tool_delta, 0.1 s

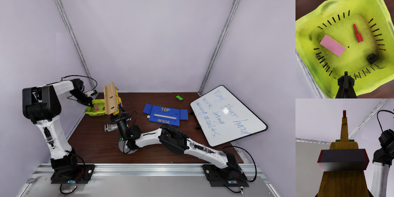R -194 427 444, -38 -57 73, -89 45 -11, 44. L -465 548 599, 12 96 27, 92 0 -39, 5. Camera 651, 0 63 78, 100 1 0

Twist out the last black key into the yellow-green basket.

R501501499500500500456 L490493531502495497495
